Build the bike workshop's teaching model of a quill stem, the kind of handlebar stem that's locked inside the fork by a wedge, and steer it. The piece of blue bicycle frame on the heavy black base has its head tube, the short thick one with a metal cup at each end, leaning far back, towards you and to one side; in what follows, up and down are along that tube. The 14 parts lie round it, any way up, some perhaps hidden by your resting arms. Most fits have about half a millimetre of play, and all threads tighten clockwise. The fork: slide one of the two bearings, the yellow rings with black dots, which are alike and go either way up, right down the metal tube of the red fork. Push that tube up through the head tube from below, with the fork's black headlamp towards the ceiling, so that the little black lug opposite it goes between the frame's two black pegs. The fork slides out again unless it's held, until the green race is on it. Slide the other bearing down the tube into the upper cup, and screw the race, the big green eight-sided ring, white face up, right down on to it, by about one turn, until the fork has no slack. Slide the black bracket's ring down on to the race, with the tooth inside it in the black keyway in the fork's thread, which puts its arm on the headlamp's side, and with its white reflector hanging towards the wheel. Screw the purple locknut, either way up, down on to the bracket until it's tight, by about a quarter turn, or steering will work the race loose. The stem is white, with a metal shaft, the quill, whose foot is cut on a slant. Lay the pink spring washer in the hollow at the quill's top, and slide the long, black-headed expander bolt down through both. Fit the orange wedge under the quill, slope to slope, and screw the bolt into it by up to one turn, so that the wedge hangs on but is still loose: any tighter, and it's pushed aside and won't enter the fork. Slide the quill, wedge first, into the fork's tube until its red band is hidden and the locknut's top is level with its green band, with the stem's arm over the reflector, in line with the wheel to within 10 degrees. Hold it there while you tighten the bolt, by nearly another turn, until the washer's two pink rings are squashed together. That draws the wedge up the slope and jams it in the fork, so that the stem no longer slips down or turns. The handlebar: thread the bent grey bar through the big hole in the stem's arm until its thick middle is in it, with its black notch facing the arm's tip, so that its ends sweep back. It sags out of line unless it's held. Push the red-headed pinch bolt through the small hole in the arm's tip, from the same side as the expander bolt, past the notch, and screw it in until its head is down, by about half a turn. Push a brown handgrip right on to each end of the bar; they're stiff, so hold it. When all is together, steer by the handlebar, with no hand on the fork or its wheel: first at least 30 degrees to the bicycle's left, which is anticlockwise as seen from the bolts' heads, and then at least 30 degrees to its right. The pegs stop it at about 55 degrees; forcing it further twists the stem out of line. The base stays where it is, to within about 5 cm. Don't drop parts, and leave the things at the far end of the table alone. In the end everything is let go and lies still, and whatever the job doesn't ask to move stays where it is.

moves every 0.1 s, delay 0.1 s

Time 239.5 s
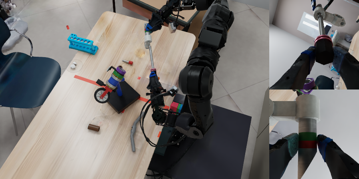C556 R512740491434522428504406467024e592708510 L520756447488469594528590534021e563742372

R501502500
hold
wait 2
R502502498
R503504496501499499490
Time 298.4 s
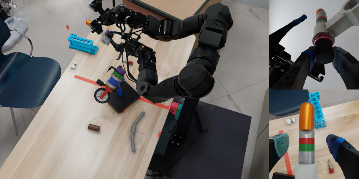C556 R454732496443569544558496581051e534718473 L468734483416494554459573445021e514730402

R496500495499498502500 L495496503
R496499496499498502500e501500505 L495496502501499499490
R495498497500498503500e501500505 L495497502
R498498501 L498497503
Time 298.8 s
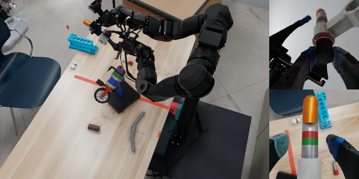C556 R453733494440569541556500583051e534718473 L466733484415494553460573444021e514729403

R499498501 L499498502
L501499503
L501499502
L501498502
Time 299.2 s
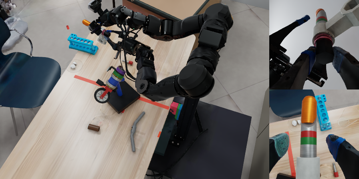C556 R453732494439568541556500583051e534718473 L465733484415494552461573444021e513729403

L501498502
L501498502
hold
hold
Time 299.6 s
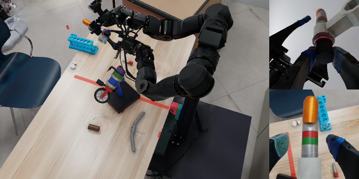C556 R452732494439567541555499583051e534718473 L465732484415494553461573445021e513729403

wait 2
R500502501500501499495
R499505503499502499495
R499507502
R498506502499501499500
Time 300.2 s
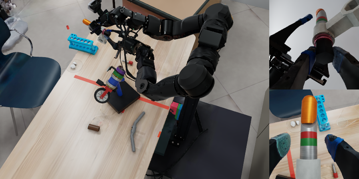C556 R452733495440568542557499582047e534718473 L465732484415494553461573445021e513729403

R497506502
R498504501
R498502500
R498501499
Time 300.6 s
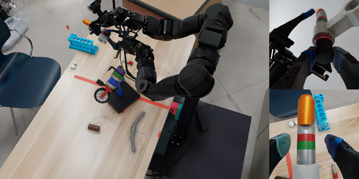C556 R452735497441568543558499582047e534717473 L465732484415494553461573445021e513729403

R499501498
R499500498499501499460
R499500498499501499460
R499500498499500500468
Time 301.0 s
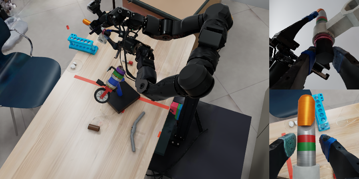C556 R451735496441569543558499581024e533717473 L465732484415494553461573445021e513729403

R500500499499500500477
R500501499500500500477
R500500499500500500477
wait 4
L498501501
L496501503
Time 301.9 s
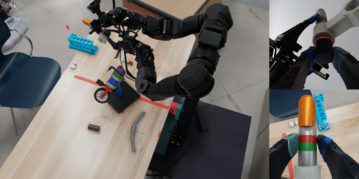C556 R451735496441569543558499581024e533717473 L465732484415494553461573445021e513729403

L497500503
R500501498 L498500501
R501502498 L498500500500499500520
R501502498 L498500500500499500520
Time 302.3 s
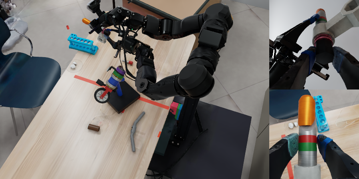C556 R451734497441568544559498581024e533717473 L465732485415494553460574445022e513729404

R500501498 L499501501499500500515
L498503499
L499501499
hold
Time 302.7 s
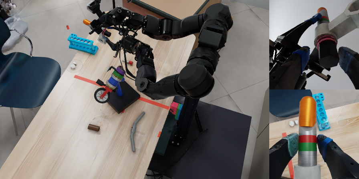C556 R451735496441569543558499581024e533717473 L465731485415493552460573445039e513729404

hold
L506502496
L512502492
L516502492
L515504494
L511506494
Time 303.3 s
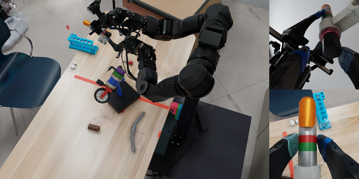C556 R451736496442569542558499581024e533717473 L469730482415492552460573445039e514730402

R500499502 L510505495
L509505495
L507505496
L507505496
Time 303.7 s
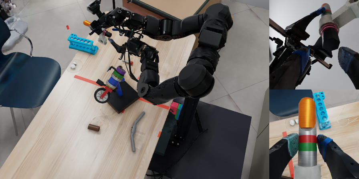C556 R451736496442569542558499581024e533717473 L471731481415492552460574446039e515731400

L507505496
L507506496
L504506497
L502506498
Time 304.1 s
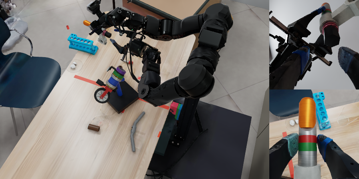C556 R451736496442569542558499581024e533717473 L473731480415492553460574446039e515732399

L501505498
L501505498
L501505499
L501505499
L501504499
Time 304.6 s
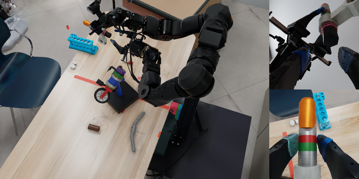C556 R451736496441569542558499582024e533717473 L474731480415493553460574446039e515732398

L501502499
hold
hold
hold
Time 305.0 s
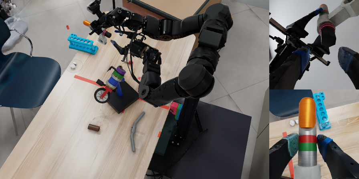C556 R451736496441569542558499582024e534717473 L474732480415493553460573445039e515732397

R509489510511494497490 L484503485496509493500
R517477519522489495490 L467505469491518487500
R519469524526488498490 L465490454489519486500
R516469519526487499490 L479476454490520486500
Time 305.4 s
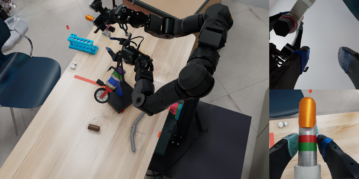C556 R456728502438560551547477585024e538719479 L465736468428516567463573443039e509724380

R515469515526486500490 L499467456491522486500
R514469513525485501490 L506464453491520486500e505457444
R512471510525484502490 L512465456491520485500e511462456
R511473507525484502490 L512470458490520485500
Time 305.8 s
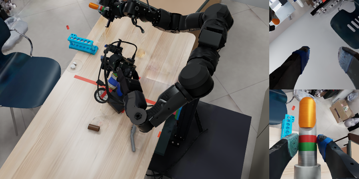C556 R461717508428542555532450580024e545721489 L467728452456540580464574444039e506709360

R510477502524483501490 L507480483493514491500
R509479500523483501490 L500488506497506496500
R508483497523483502490 L506496520497506495500
R507487495523482502490 L507499520497507495500
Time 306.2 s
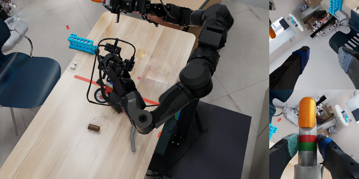C556 R464707509414522545514424564024e556720498 L470722446477552582464574443039e506701355

R507494493523482500490 L505497520498507496500
R506497492523483500490 L505498519497507495500
R505503489522483500490 L506498520497507495500
R505507487522482500490 L505497520497506496500
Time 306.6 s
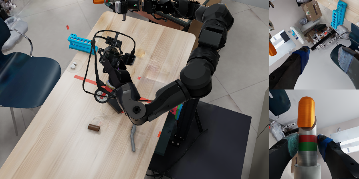C556 R467704504402507521501406534024e567717505 L473722455491558581465574443039e501701364

R506513487522482499490 L505498519497506496500
R505516487522483499490 L505497519497506496500
R506521488522485499490 L505498519497506495500
R506525487523485498490 L505498520497507495500
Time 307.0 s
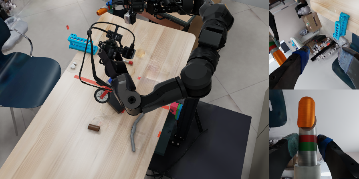C556 R469709495400505494495400500024e573713509 L476722462502562579465574443039e498699372

R508530486523485497490 L505498520497507496500
R508531486523486498490 L505497520497506496500
R510531485524487498490 L506497519497506496500
R512533483525488497490 L506497519497507495500
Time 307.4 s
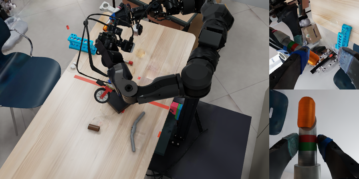C556 R472721488404513476495405468024e576712510 L478722468513565575466574442039e496697381

R515532481525490498490 L506498519497507495500e499499531
R517531477526491498490e506503499 L505498520497506496500e501500532
R518526474527495500490e506505498 L503496514499503497500
R518521472526499501490 L501498505
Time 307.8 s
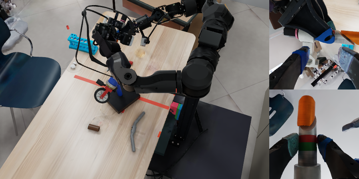C556 R480737479409531472498430429024e578711510 L481722476524567570465573442039e495696391

R511508480514499502490 L499498501
R503499492502499502490 L500498501
R497495503 L500498501
R497496503 L500497501
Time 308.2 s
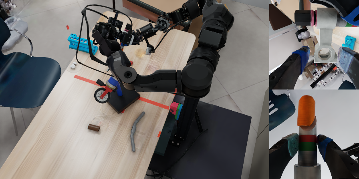C556 R483740473410535474499439421024e578712510 L481722476524567570465573441039e495696393

R497496503 L500498501
R497496503
R498497503
R498498502
R498498501
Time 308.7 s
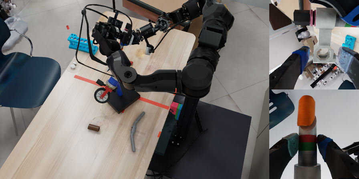C556 R483739473409534474500439421024e578712510 L480722476524567570465573441039e495696393

R499498501
hold
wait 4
L501505505501502500500
L502510510502504501500
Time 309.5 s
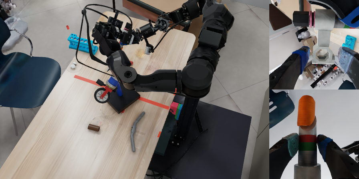C556 R483739474409533475500439421024e578712510 L480722477524567571464574443039e495696394

L502509507
L502510505
L502510506
L503510507e503510508
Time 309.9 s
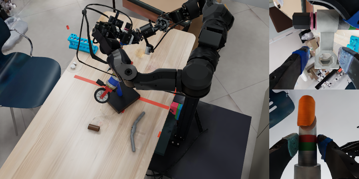C556 R483739474409533475500439421024e578712510 L481724479526566571462574445039e496697396

L502507503e502510506
L503504504
L502506504
L503507505
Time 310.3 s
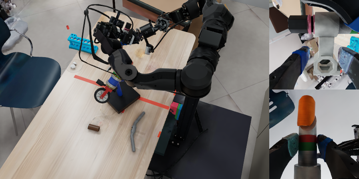C556 R483739474409533475500439421024e578712510 L482726482525566570461574444039e496699398

L502505503
L501505503
L501505503
L501504502
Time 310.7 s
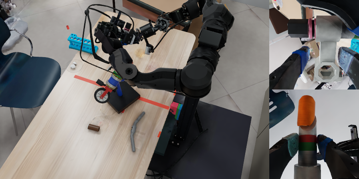C556 R483739474409533475500439421024e578712510 L483728483526566570462574445039e497700400

L501503501
L500503500500500499460
L500502499500500499460
L501501500500500499476
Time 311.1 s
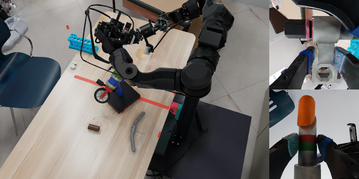C556 R483738474409533475500439421024e578712510 L482728483525567570462574444020e497700400

R501502499 L502501500500500499481
R501502499 L502501500500500499481
R501502499 L502500500500500499481
hold
hold
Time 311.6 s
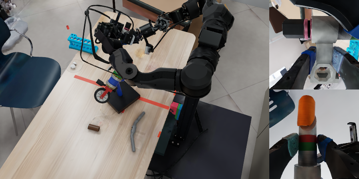C556 R483739474409533475499439421024e578712510 L482729483525567570462574444020e497701400

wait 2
R500500499500500500520
R500500499500500500520
R500500500500500500516
L498500500
L498499500
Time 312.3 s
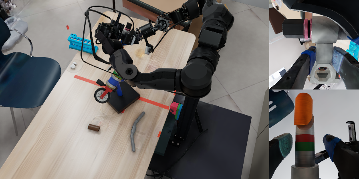C556 R483739474409533475500439421043e578712510 L483729483526566570463574444020e497701400

L498499500
hold
R508498502
R516495504
R529492510499500499500
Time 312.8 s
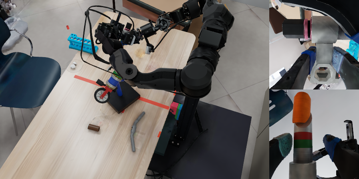C556 R485737474409532475501439421043e582709510 L483729483526567570463574444020e497701400

R537490512497500498500
R535499516488500495500
R530508515479498492500
R524515515477498489500
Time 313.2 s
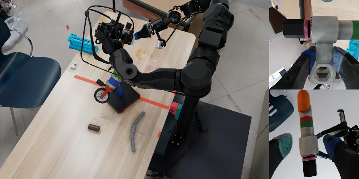C556 R497735478411531468500428431043e591701512 L483729483526567570463574444020e497701400

R519518515476498488500
R515519510475497488500
R513521508476497487500
R508521503475496488500 L510501495499503503490
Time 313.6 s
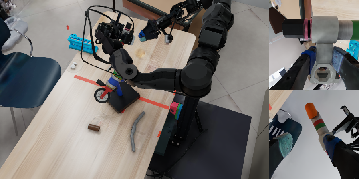C556 R505741482419530450487407465043e593699512 L483729483526567570463574444020e497701399

R504522498475496488500 L521503489499505505490
R499526492475496487500 L527505485498507506490
R496529486475495487500 L527507484497506506490
R490534478475495487500 L527506485497506506490
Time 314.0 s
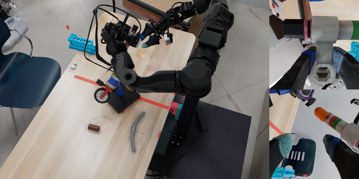C556 R505750478428521434472404499043e587709510 L492730479526570566453569445020e496702394

R485537473476496487500 L527506485498507506490
R481537467480496489500 L519509484498506505490
R479536466483496490500 L512512483498504504490
R487521481491498494500 L500515485e503511487
